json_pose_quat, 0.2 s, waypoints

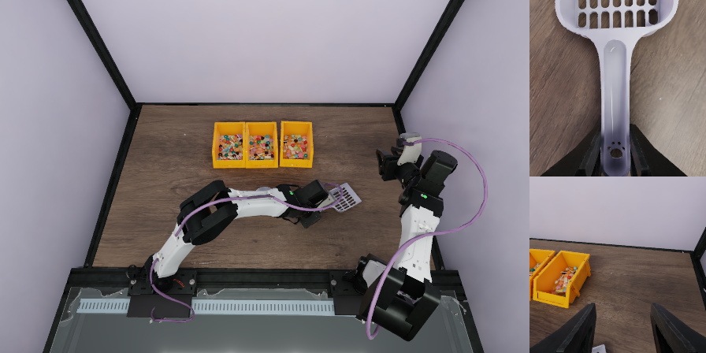R 325 -360 259, 91 21 -35, 21 -98 -3, 43. L 230 -170 23, 22 -43 -87, -88 -47 1, 19. Camera -166 -5 953, 50 0 -86, 0 -100 0
{"right": {"position": [0.325, -0.360, 0.259], "rotation": [0.073, -0.817, -0.077, -0.567], "gripper": 0.043}, "left": {"position": [0.230, -0.170, 0.023], "rotation": [0.134, 0.831, -0.496, 0.214], "gripper": 0.019}}

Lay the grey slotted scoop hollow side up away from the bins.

{"right": {"position": [0.324, -0.366, 0.255], "rotation": [0.057, -0.819, -0.072, -0.566], "gripper": 0.044}, "left": {"position": [0.232, -0.167, 0.021], "rotation": [0.127, 0.833, -0.494, 0.213], "gripper": 0.044}}
